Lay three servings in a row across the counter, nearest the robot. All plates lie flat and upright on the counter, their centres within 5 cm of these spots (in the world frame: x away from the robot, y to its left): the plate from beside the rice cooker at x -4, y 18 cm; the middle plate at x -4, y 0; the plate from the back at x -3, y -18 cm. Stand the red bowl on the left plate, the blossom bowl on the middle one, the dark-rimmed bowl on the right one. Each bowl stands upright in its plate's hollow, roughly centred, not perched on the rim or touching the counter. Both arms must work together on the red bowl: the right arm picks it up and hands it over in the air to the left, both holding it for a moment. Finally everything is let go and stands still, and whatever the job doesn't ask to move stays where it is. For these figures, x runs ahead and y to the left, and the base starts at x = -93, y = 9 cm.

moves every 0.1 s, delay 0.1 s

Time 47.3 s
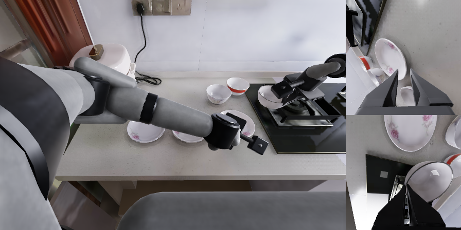C545 R596592357493598519470480593003e614514263 L548612340534582546451558434032e456538306

L494483533495496504500
L495490533494496504500
L496489532494495503500
L498488532494496503500
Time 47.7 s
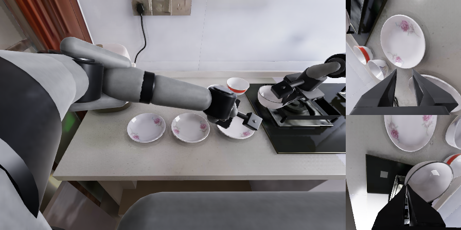C545 R596592357493598519470480593003e614514263 L544605354527586542453550427036e457531306

L498488532494496504500
L498488532495496504500
L500487531494496503500
L500488531494496503500
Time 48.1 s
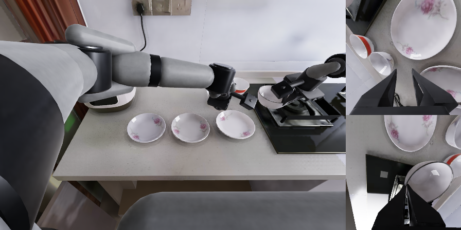C545 R596592357493598519470480593003e614514263 L543601367520591537456542421036e462528308

L500492533495496503500
L500496533494496503500
L502498525495497502500
R489505495500497500497 L504508515
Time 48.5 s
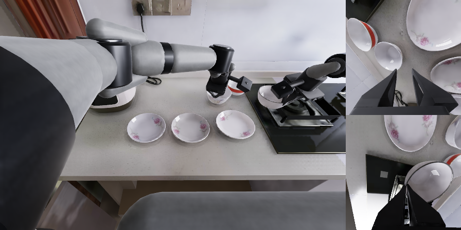C545 R596592357493598519470480593003e614514262 L541597382514594532459534415036e470527309

R477510490500494500497 L506520509
R468515485499492500497 L504516504
R470517483499492499497 L502505501
R471516485500492499497 L503499499
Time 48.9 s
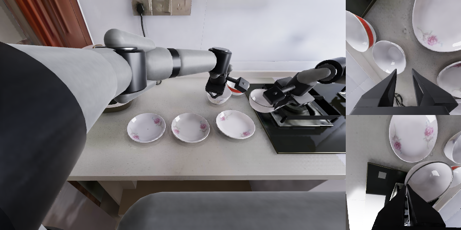C545 R587595354491598518463479591003e614514262 L542602385513595530460532414036e474530310

R482511490499495499497 L502498500
R483511491499496499497
R482512490499496499497
R475514487499494500497
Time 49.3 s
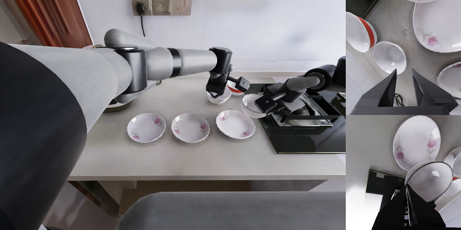C545 R580598350491598518457480588003e614515262 L542602385513595530460533414036e475530310

R478513489499494500497
R486510492499496500497
R489509493
R490508493499498500497
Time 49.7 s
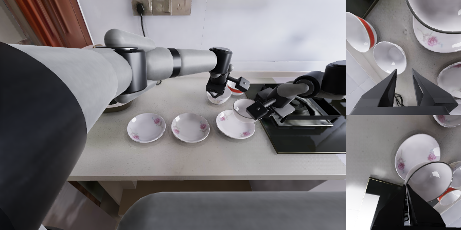C545 R573601347490598518452480585003e614516263 L542602385513595530460533414036e475530310

R490508493499497500497
R492508494
R492508494
R492507494499498500497
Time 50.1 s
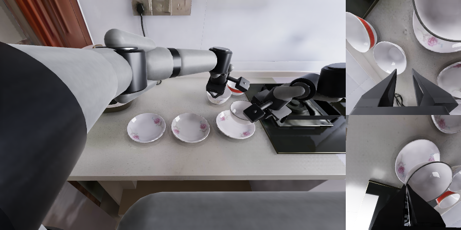C545 R571602346489598517450480584003e613517264 L542602385513595530460533415036e475530310

R493507494
R493507495
R493507495499498500497
R495506495
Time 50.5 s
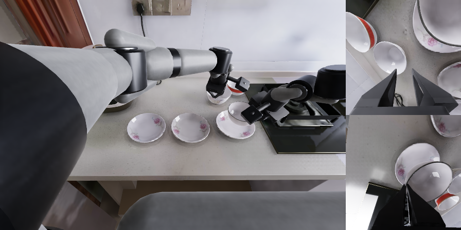C545 R569603346489598517449480584003e613517264 L542602385513595530460533415036e475530310

R497505495
R497505495
R498505496
R498505496
R498503497
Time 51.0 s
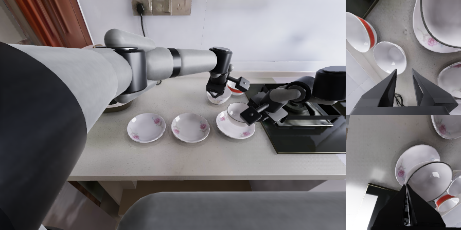C545 R568604345489598517448480583003e613517264 L542602385513595530460533415036e475530310

R498501498
hold
hold
hold
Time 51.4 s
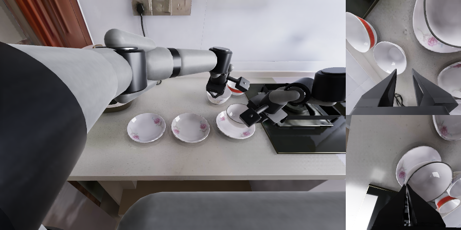C545 R568604345489598516448480583003e613518264 L542602385513595530460533415036e475531310

hold
L503507500
L506514500499500501500
R497505501 L505519500
R494510502 L504519502
R495512502 L501516503
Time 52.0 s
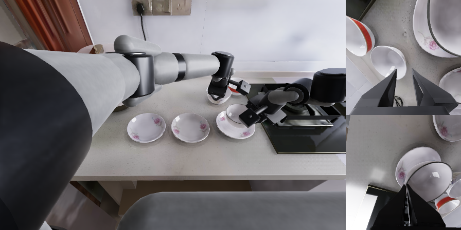C545 R567605345489598516447480583003e613518265 L544607385512595529459531415036e478533310

R499510502 L501513504
R502507502 L501510504
R505506502 L501510504
R505504501501502499532 L501506502501499500463
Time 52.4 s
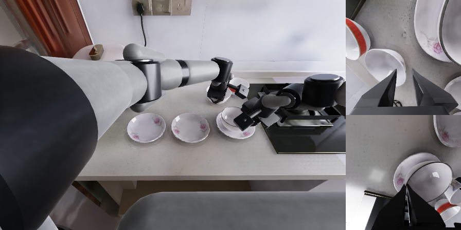C545 R564609344488598516447480582003e613521267 L545611387512595529459531414036e481536310

R504501502501502499532 L500503501501499500463
R504501500500501499524 L499500501500499500478
R504501500499501499505 L499501500
R504501500 L498501500
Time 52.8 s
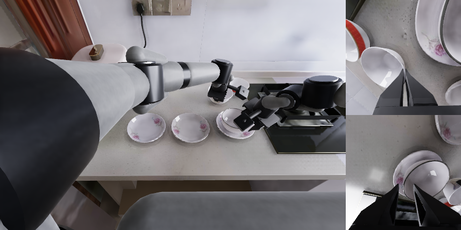C545 R565609345489598517447479582033e613521267 L546613387513595529459532415003e481537310

R503500499 L498500501
R502500499
R503500500 L497489499500501500497
R502500499 L495478497
R502500499 L490467494501504500497
L487464491501506500497
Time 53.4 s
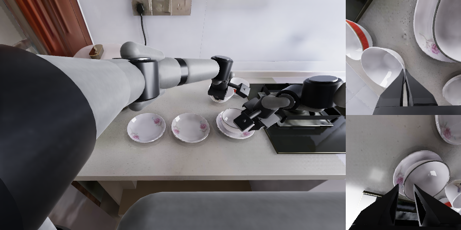C545 R565610345489598517447479582033e613521267 L546608386514595529458532415003e478534310

L485468491500505501497
R503488498 L475470485500509501497
R504476496 L470469475500515501497
R506470505501502500500 L465479474500515501497
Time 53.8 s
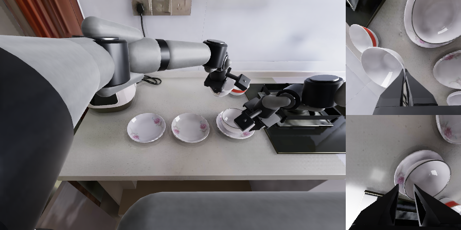C545 R566608344489598516448481583033e613520267 L540595379518595527448533421003e466525308

R503471512502503501500 L463490479501513501497
R502475515502503501500 L470498479500512501497
R504480523501505501500 L475498480500512500497
R507484533501508500500 L476497480501512499497
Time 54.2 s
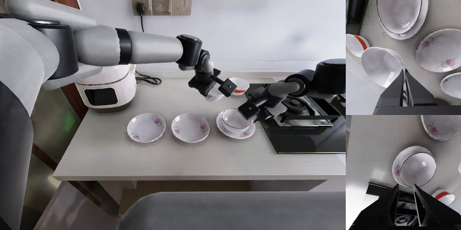C545 R567599348490598517452480585033e613517265 L527593370521595522433530432003e450518302

R505485537502508500500 L477497478501513499497
R500487535502507502500 L473502480501512500497
R503488536502508502500 L473508479501513500497
R504489536502509501500 L475510479501513499497
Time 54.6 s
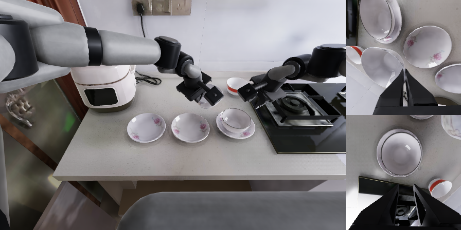C545 R571594362492598520463479590033e611519272 L518593361525595518422531445003e441515297

R502493535502509501500 L478513480501512499497
R501496537502508501500 L480517481500511500497
R502498537501508501500 L482519480500511500497
R503502536501508501500 L486515483500509499497
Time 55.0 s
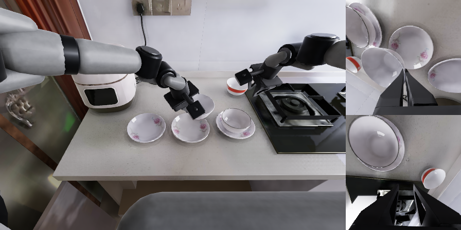C545 R574592376495597523476477594033e608524281 L509599354527595515414531459003e435515292

R503504536502508501500 L489511487500506499497
R503505535501508501500 L492510489500506499497
R501508531501507501500 L497505492500504499497
R499509526501505501500 L500501496
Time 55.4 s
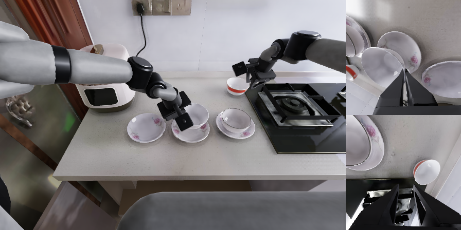C545 R578593390497597524488475596033e602530290 L504605349528595512411531466003e432516290

R498510521501504501500 L502499498
R498508517501503501500 L502498498
R498504513 L502498498
R497505509501501501500 L502499498e497503499
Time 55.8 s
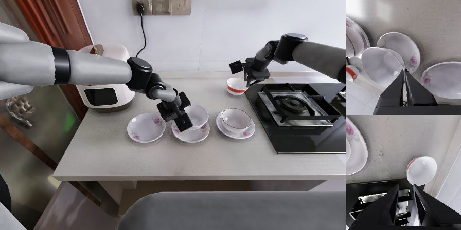C545 R578597397498597525494475597033e596534296 L504605349528595512411531467003e432516290

R498506506 L501499498e497503499
R497507505
R498505505
R498502505
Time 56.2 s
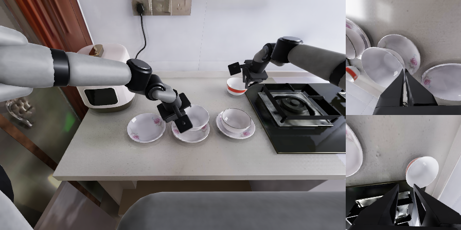C545 R578600399498597524496476597033e594536297 L504606348529595511411531467003e431517290

R498502506
R498502506
R498503506
R497501505
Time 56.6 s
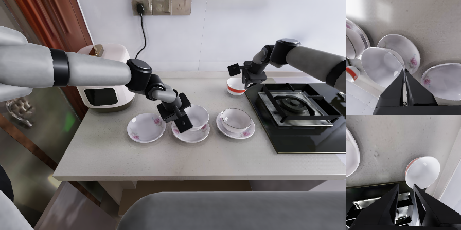C545 R579602399498597524496476597033e593537298 L504606348529595512411531467003e431517290

R497499504
R498498504
R498498504
R498498504
R498497503
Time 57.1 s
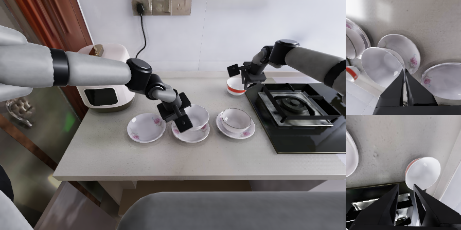C545 R578602400498597525496475597033e593538298 L504605348529595512411531467003e431517290

R498498502
R499499501
hold
hold
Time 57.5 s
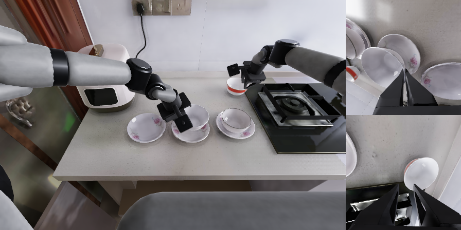C545 R578602400498597526495474597033e593538299 L504605348529595512411531467003e431517290

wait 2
R497508501500500499506 L499506499
R495517502500501499506 L498512498
R493521502 L499514498
R497520501 L500512500
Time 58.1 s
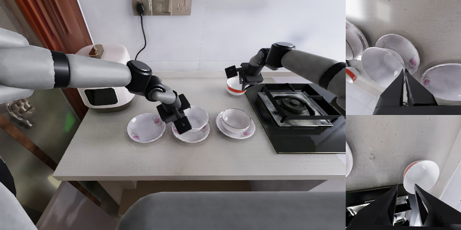C545 R576606401498596526494474596038e591540299 L503607347528595512410531468003e431518290

R501515502 L500509501
R501512503 L499508501
R499507502500500501462 L499505501500499499531
R498503500500500501462 L499503502500499499531
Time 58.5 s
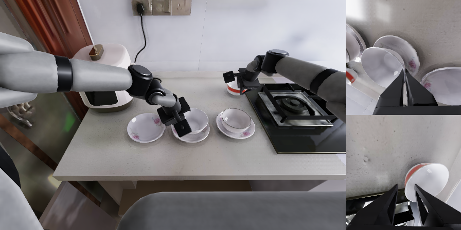C545 R577611402499597526496474596031e589543301 L504610347529595512411531468007e431520290

R500500500500500500476 L499502502500499499524
L498502501499499500505
L499503501
L498503501
